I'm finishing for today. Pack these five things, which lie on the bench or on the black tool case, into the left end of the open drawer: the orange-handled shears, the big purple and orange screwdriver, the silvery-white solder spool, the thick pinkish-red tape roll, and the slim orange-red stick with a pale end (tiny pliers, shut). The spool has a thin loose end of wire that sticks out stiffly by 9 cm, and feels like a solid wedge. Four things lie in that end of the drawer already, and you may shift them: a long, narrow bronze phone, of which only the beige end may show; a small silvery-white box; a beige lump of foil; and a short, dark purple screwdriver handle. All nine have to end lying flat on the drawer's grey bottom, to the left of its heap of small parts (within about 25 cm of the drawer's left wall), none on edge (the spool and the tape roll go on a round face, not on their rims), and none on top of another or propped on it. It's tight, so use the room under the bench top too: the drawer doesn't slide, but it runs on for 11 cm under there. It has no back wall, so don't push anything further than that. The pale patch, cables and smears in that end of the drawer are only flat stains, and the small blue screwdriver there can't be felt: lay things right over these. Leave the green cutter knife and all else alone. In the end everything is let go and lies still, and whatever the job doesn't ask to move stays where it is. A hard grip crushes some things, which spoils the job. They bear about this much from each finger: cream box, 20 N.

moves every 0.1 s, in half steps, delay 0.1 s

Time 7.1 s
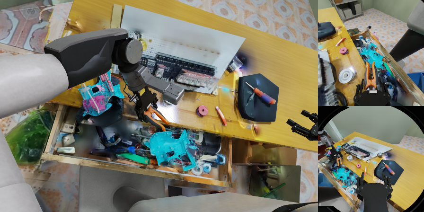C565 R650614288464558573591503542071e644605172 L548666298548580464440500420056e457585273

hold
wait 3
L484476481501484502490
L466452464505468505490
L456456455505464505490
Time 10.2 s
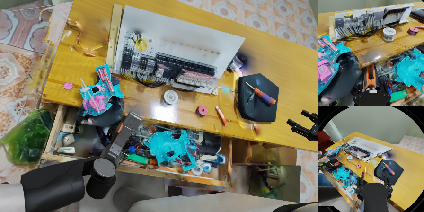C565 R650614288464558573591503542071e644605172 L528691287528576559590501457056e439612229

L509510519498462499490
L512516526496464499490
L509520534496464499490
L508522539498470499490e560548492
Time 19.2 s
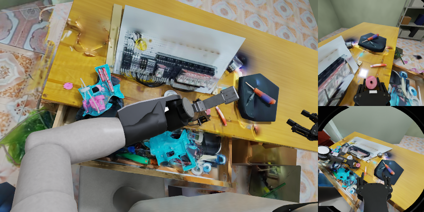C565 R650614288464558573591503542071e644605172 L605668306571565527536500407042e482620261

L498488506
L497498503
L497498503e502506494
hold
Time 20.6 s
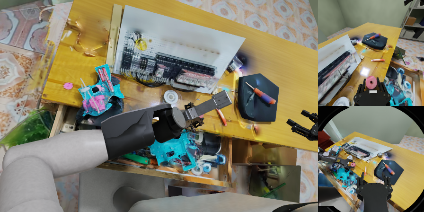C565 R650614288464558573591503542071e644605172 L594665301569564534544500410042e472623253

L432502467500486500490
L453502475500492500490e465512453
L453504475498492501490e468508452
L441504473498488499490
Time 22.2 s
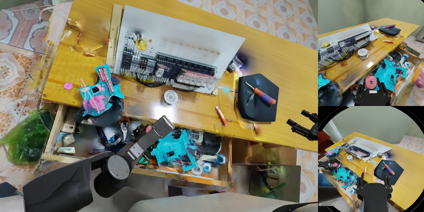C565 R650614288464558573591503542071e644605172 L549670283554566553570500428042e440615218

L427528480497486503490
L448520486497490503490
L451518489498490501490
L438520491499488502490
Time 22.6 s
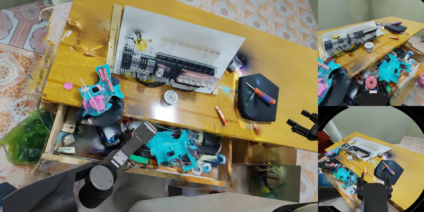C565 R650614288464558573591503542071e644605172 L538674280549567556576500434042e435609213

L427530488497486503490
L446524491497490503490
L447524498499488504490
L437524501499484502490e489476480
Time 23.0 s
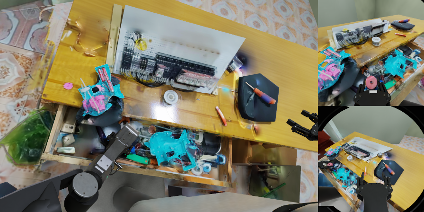C565 R650614288464558573591503542071e644605172 L527678279544568559581500441042e430602210

L426532498497484503490
L447524498498490501490
L448522507498488501490
L439526517498484501490
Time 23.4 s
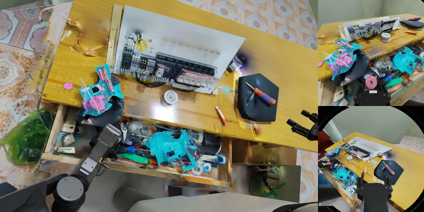C565 R650614288464558573591503542071e644605172 L515683279537568563586499449042e428598207

L428530520499482504490
L448520515499488502490
L454520523502484501490
L449524536504476501490
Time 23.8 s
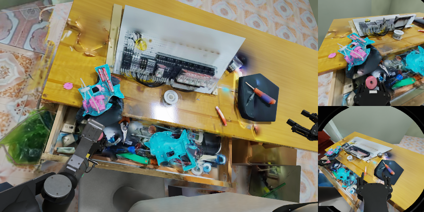C565 R650614288464558573591503542071e644605172 L504687283530569566591499459042e428596207

L448528540504476501490
L464528546509472498490
L475528553513466497490
L501528550511468497490e554580486
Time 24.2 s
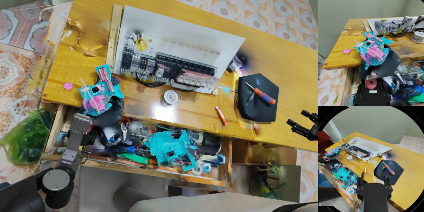C565 R650614288464558573591503542071e644605172 L495692292516565574598500478042e431603206

L511524544511474499490e555574488
L513518528507482498490
L513518520502490499490
L513512520
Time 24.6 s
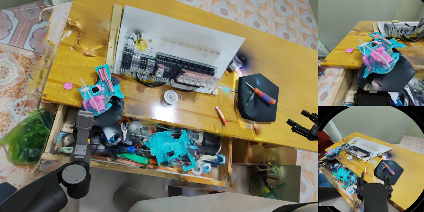C565 R650614288464558573591503542071e644605172 L497697299505561579600500494042e440615205

L512510518500496500490
L509508513
L509508511
L508510508
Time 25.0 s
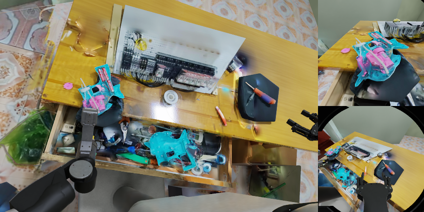C565 R650614288464558573591503542071e644605172 L499699302503561579600499496042e444619206

L509510507498500501490
L511508507
L508506508
L505504504
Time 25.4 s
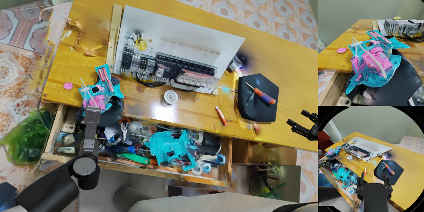C565 R650614288464558573591503542071e644605172 L501701303503562579600500496042e445621207

hold
hold
hold
L499500502500502500514
L499500502500502500508
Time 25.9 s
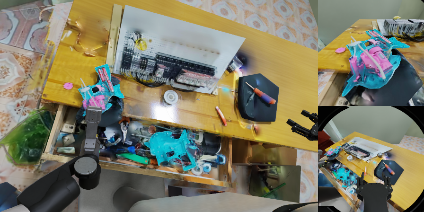C565 R650614288464558573591503542071e644605172 L501701303503562578600500496043e446621207

L498500499499500502506
hold
hold
hold
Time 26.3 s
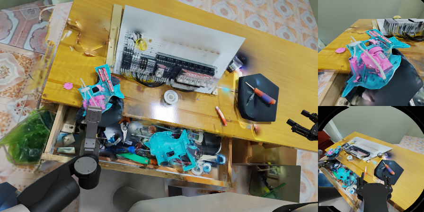C565 R650614288464558573591503542071e644605172 L501701303503562578600500496050e445620207

L501486480498504499500
L503472459496506499500
L508464434491516502500
L518460420487524501500
L528464427487528503500
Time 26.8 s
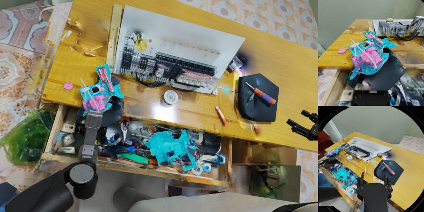C565 R650614288464558573591503542071e644605172 L503695295509565576599500488050e440615205

L538470438487528503500
L537474450491522502500
L547474465491520502500e495492495
L559474475491522504500
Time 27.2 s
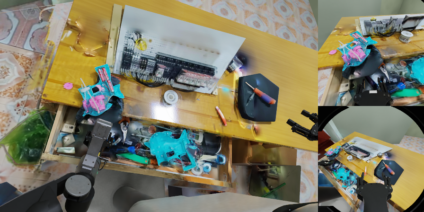C565 R650614288464558573591503542071e644605172 L510689283521571567595501470050e434607205

L566466485493522502500
L541478495496514499500
L542476507496512499500
L550470516495514503500
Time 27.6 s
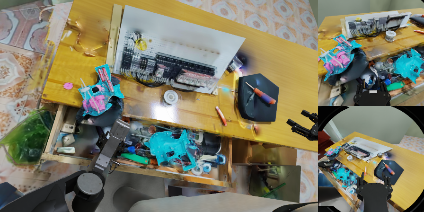C565 R650614288464558573591503542071e644605172 L521685280528575560590500457050e435609206

L565456526498514501500
L544468522500510500500
L554458538498512501500
L572446549493516504500
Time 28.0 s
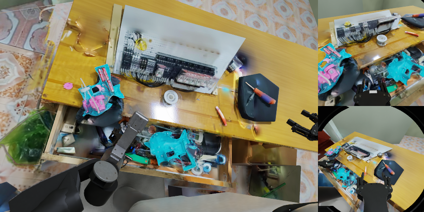C565 R650614288464558573591503542071e644605172 L532679283532579552585500447050e442617213

L588422574498514501500e586574565
L582422579499512502500e597564576
L580426580498508501508
L575426581497508503508
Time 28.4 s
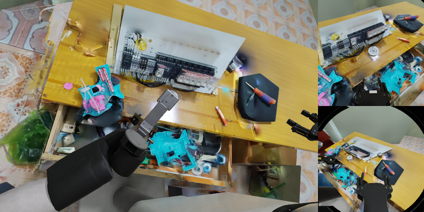C565 R650614288464558573591503542071e644605172 L547667294535582545579500439051e456627224

L566438570499502502512e582508595
L553450562502496501508
L544466543499496502505
L537472533499496502500e535482560
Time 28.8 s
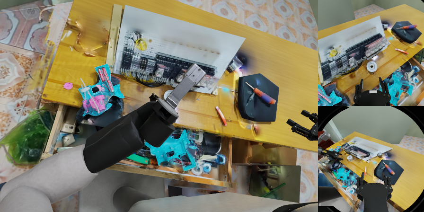C565 R650614288464558573591503542071e644605172 L559657306534584543579500439064e472630240

L532486525500486500500e524480554
L528496520502478501500
L526504509502480501500
L510500515505488505500e482424588
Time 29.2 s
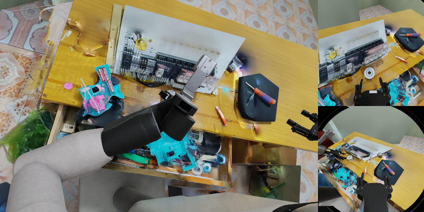C565 R650614288464558573591503542071e644605172 L566654309530584546586497449064e477625253

L504506507503490505505e489434570
L500508506503488503505
L500512500503488503500
L503512497502488501500e506446545
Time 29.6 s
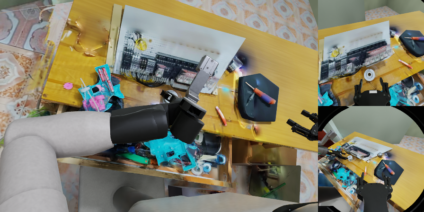C565 R650614288464558573591503542071e644605172 L568656310524584549590499457069e475613266

L502508499504488501500
L502506501503490503500
L502506499e511472522
hold
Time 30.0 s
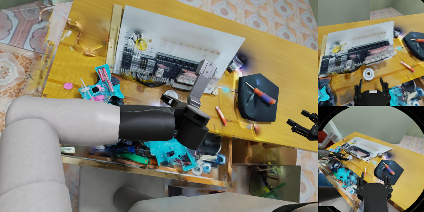C565 R650614288464558573591503542071e644605172 L569658309520583552593499464069e477605272

hold
hold
hold
L499518510500486500500
L500534523500472500500
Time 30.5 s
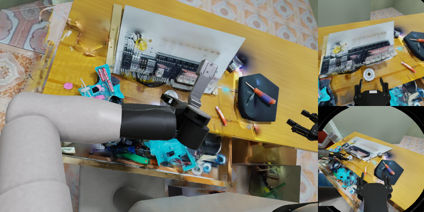C565 R650614288464558573591503542071e644605172 L568658310519583552594500466069e478603274

L502542532501474502500
L503540536501480502500
L501528519500488500500
L502524509500494500500e514484510
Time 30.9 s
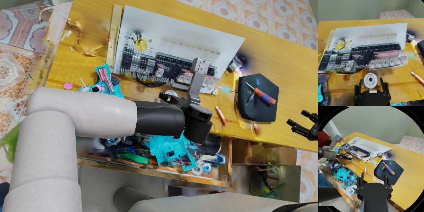C565 R650614288464558573591503542071e644605172 L569666316510583555598500483069e485602276

L503524511e515478514
L498512516
L496504505
hold
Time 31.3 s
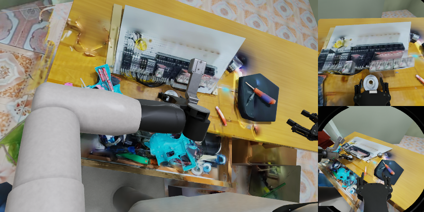C565 R650614288464558573591503542071e644605172 L569669318509583555599500484069e487600277

hold
hold
L500500500500498500460
L500500500500498500460
L500500500500500500460
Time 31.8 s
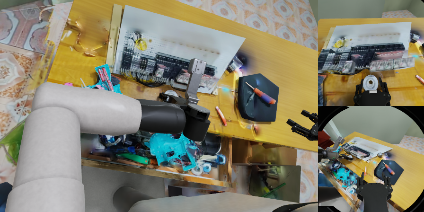C565 R650614288464558573591503542071e644605172 L569669318508583555599500485060e487600277

L500500500500500500460
L500500500500500500460
L500486500500504500490
L500472500500508500490
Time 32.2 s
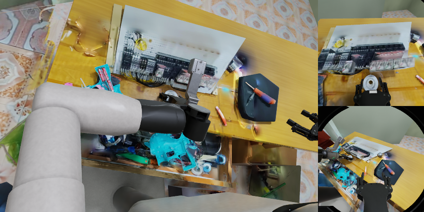C565 R650614288464558573591503542071e644605172 L569669317509583555599500484061e486599277

L501460504501508498490
L503458505501508498490e489454518
L503472505e496462515
L500484508
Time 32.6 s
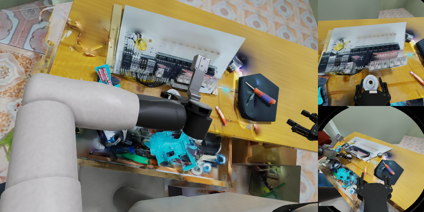C565 R650614288464558573591503542071e644605172 L569664317512584554598500479061e484595279

hold
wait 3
L481496480498498501490
L460494458495496503490
L456494450494496500490
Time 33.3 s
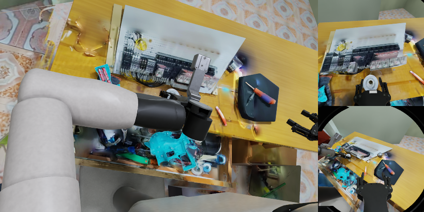C565 R650614288464558573591503542071e644605172 L566662315511584553598500480061e482592280

L454498448492494500490e470468504
L448502446489490501490e476448512
L446496454493492504490
L468496475
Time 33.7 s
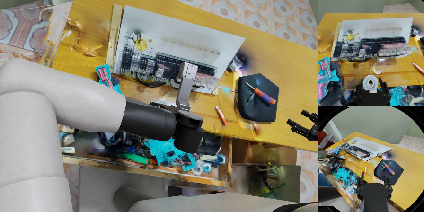C565 R650614288464558573591503542071e644605172 L556662304508587548599499486061e476587280

L466504472496494501490
L452510462492488500490e479472500
L442514455489488501490e473472499
L465506478495494503490
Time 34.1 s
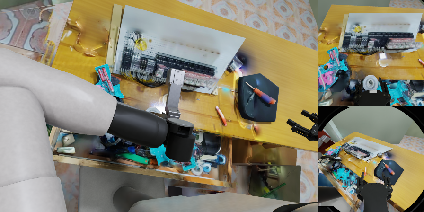C565 R650614288464558573591503542071e644605172 L548663297504590544600499492061e472583280

L465514478495492503490
L453522468494488500490
L441530457489486501490e468494489
L464520472494492500490e486484498
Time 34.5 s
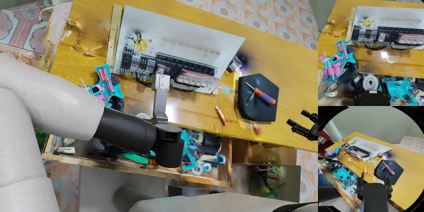C565 R650614288464558573591503542071e644605172 L539667291500592540600500500061e467581279

L467524485498494501490
L457538482498492499490
L448552471496490501490
L467534476496494501490
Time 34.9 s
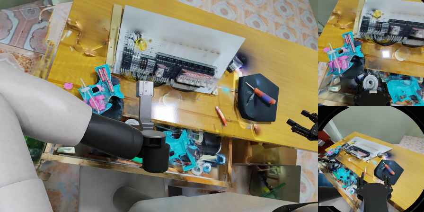C565 R650614288464558573591503542071e644605172 L530674286498593538600500507061e463581277

L471538486502498501490e498502499
L467550493510500501490e501506498
L451562491511502505490
L470542490
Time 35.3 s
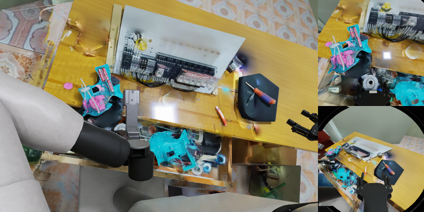C565 R650614288464558573591503542071e644605172 L525681285498591542600499507061e461583275

L458530493505502504490
L446524506513506499490
L426532498512506503490
L423524502510508503490
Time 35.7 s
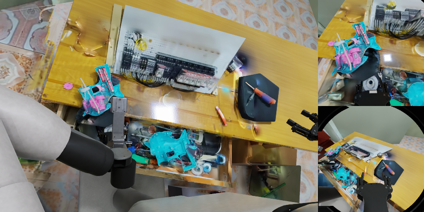C565 R650614288464558573591503542071e644605172 L516687286499587549600499504061e456584272

L423514508508512502490e413500431
L424508512508510502490e406500418
L446510500
L463516506500508500490
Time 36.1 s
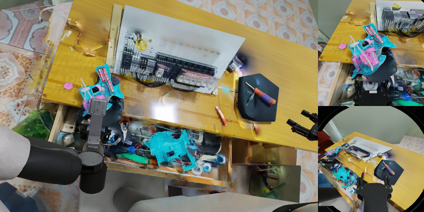C565 R650614288464558573591503542071e644605172 L502690288502584554600500496061e442583261

L470520512502516501490e460500450
L460518518503514503490e458504443
L467516507500508500490
L476512510502508501490
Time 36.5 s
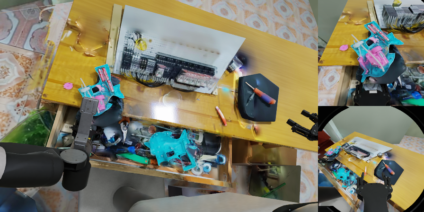C565 R650614288464558573591503542071e644605172 L497693290508583555599499486061e435583253

L486508506e482510468
L491510504e483518464
L494514500498500499490
L496516501500504500490
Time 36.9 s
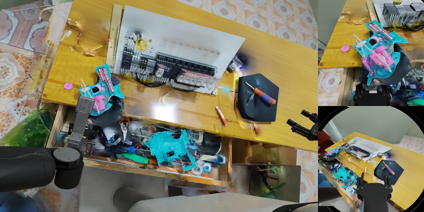C565 R650614288464558573591503542071e644605172 L494695291510583555598500482061e433584248

L496514505
L498516501e494518478
L498512499498502499490e491520473
L495508496
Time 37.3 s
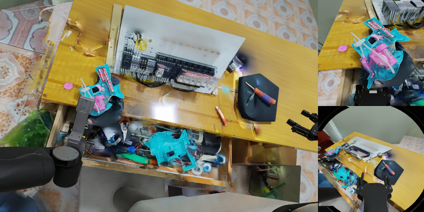C565 R650614288464558573591503542071e644605172 L494697292511583555598500480061e432586246

hold
hold
hold
L499500502502500501514
